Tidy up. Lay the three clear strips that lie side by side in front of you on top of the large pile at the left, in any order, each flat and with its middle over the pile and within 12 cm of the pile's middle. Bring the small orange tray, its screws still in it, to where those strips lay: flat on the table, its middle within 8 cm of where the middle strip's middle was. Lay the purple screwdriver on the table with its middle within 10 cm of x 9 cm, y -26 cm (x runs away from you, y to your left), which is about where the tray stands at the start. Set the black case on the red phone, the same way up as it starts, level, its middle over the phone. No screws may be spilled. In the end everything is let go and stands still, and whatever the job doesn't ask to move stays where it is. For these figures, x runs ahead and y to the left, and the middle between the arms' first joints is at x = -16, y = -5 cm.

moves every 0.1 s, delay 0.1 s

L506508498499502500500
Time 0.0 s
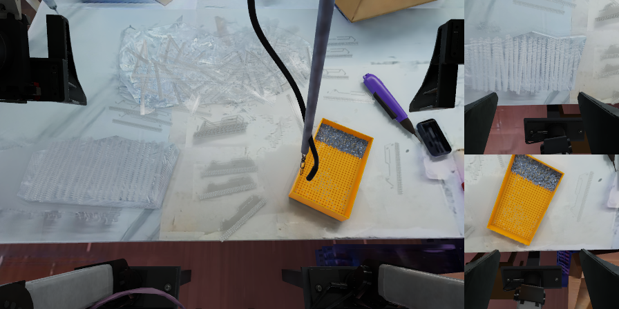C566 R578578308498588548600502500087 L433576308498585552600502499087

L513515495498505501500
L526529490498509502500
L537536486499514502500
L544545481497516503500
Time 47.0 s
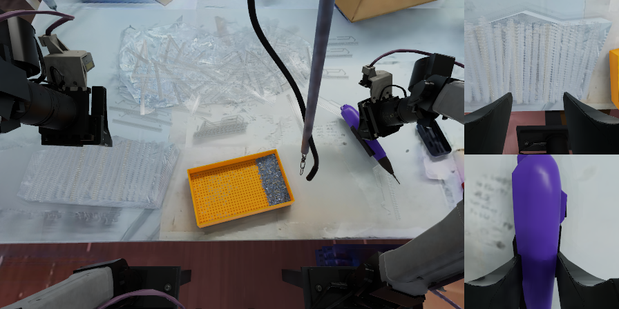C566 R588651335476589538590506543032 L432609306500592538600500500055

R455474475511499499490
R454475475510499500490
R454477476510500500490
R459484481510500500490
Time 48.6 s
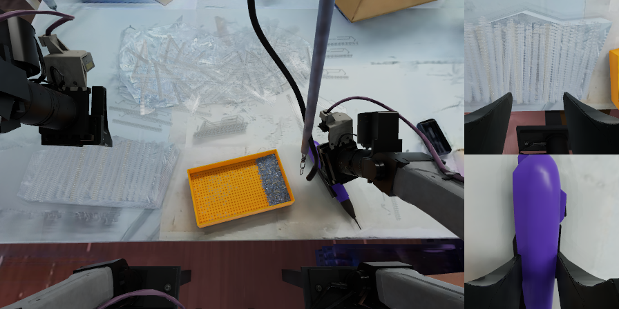C566 R560653309479587545591501541032 L432609306500592538600500500055

R496496510503497501490
R496496510503497501490
R496497510503497501531
R496497510503497501531
R496496507502497501527
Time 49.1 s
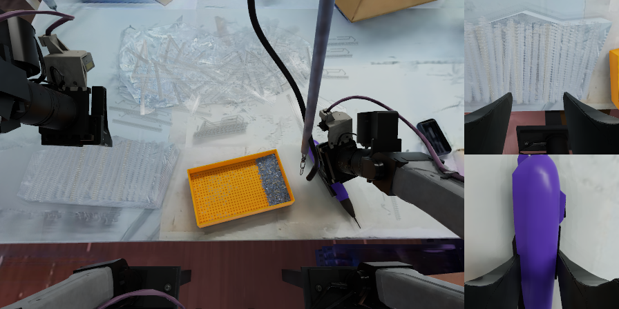C566 R560653310479586546591500541048 L432609306500592538600500500055

R496496505501497501500
R497496505501497501500
R497496505
R498496504
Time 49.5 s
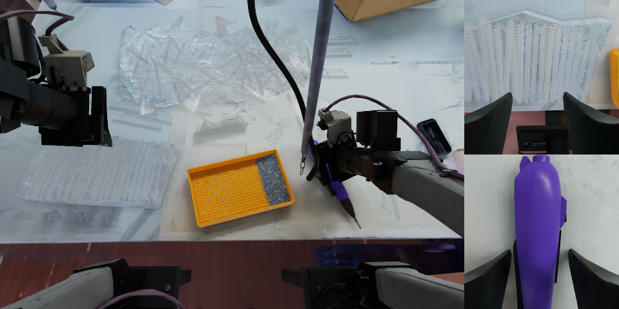C566 R560653310478586546591501542062 L432609306500592538600500500055

R499485503
R500474503
R511456509503501500524
R521441516505502499524
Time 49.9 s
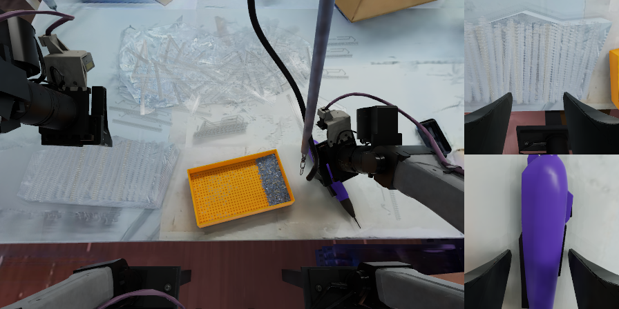C566 R559651308477588541590504544067 L432609306500592538600500500055

R543447524504505498514
R560461527502507497500
R571480525498507496500
R573492521495505497500
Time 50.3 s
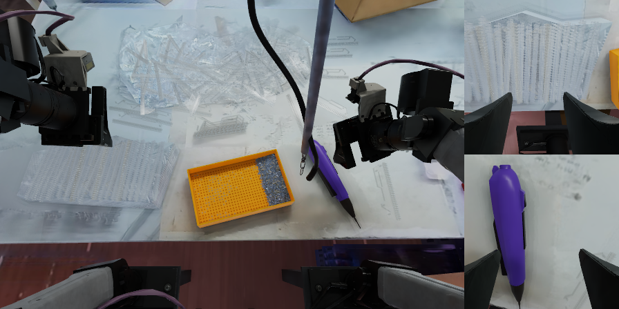C566 R572636315480589542593503537086 L432609306500592538600500500055

R574494520495505496500
R574492521495505496500
R574492521495505496500
R576493521495505495500
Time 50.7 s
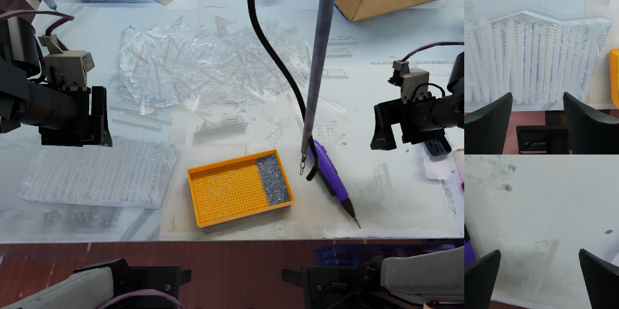C566 R596634322485593534596505529086 L432609306500592538600500500055

R578494519495506495500
R579494518494506494500
R579496516493507494500
R579498515493508493500
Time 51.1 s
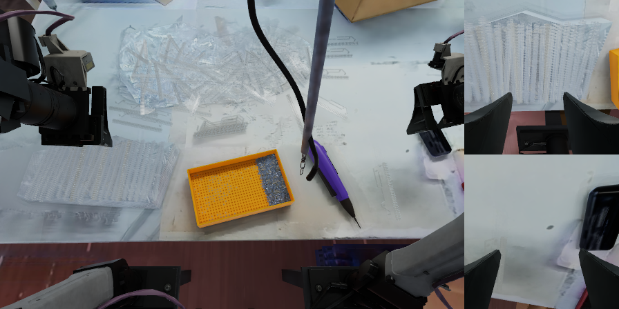C566 R619632330488595528597506522086 L432609306500592538600500500055

R562513510494506494500
R546527505496505494500
R525529497496503496500
R516525496497502497500
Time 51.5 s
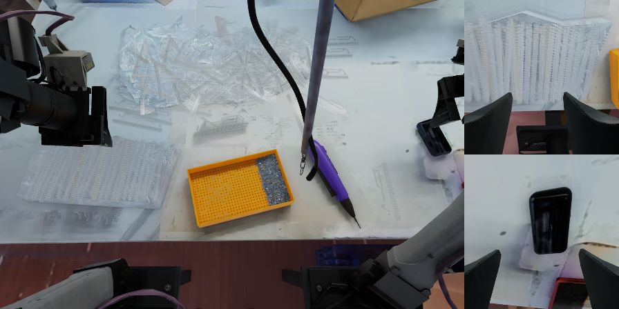C566 R636637336492597524599504517086 L432609306500592538600500500055

R511514493498502498500
R507512489497502499500
R506512488496502500500
R506509488496502499500
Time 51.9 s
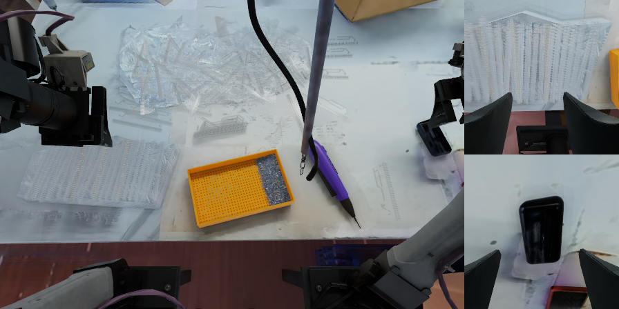C566 R637639337494597525598502517086 L432609306500592538600500500055

R507508489496502499500
R507508489496503499500
R506507490497502500500
R503506493
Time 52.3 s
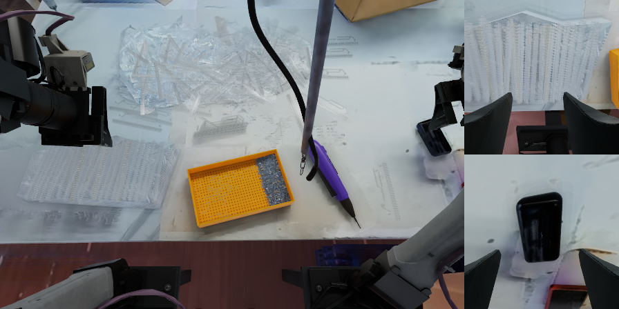C566 R638640335495597524599501516086 L432609306500592538600500500055

R501504497
R500502500
R499502500
hold
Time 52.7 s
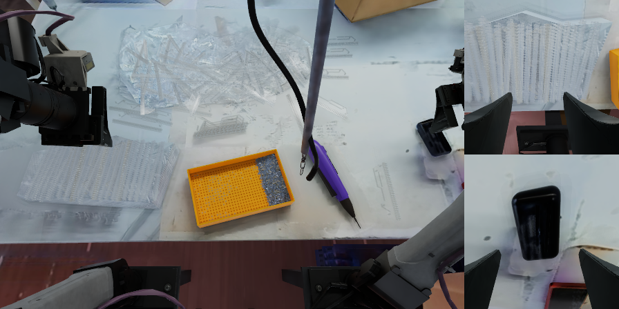C566 R639641334495597522599502515086 L432609306500592538600500500055

hold
hold
hold
R499508499500498500500
R499516498500496500500
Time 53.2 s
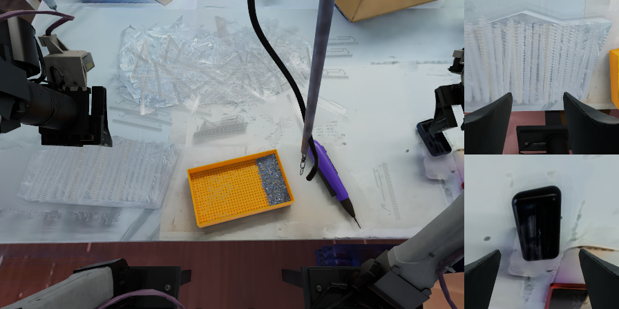C566 R639642334495597522599502515086 L432609306500592538600500500055

R497522496500496500500
R498523496500496500500
R498516497
R499509499
